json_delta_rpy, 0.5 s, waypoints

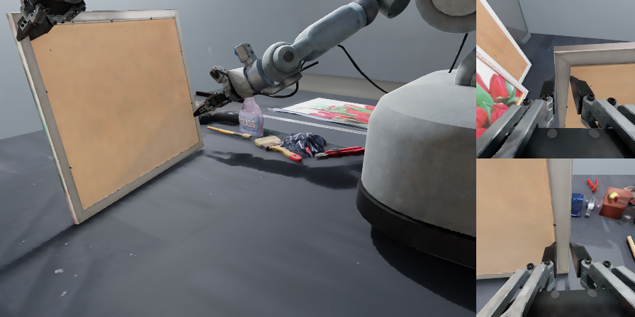R 561 55 113, 83 14 -54, 17 -98 0, 20. L 508 522 346, 82 15 -55, 18 -98 0, 20. Camera -171 845 383, 56 -75 -36, -80 -60 0

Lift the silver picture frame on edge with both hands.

{"right": {"position": {"x": -6.8, "y": 0.1, "z": -5.8}, "rotation": {"roll": 0.5, "pitch": -2.9, "yaw": 0.0}, "grip": 0.00}, "left": {"position": {"x": -13.7, "y": -5.1, "z": 3.1}, "rotation": {"roll": 0.4, "pitch": -3.4, "yaw": -0.6}, "grip": 0.00}}
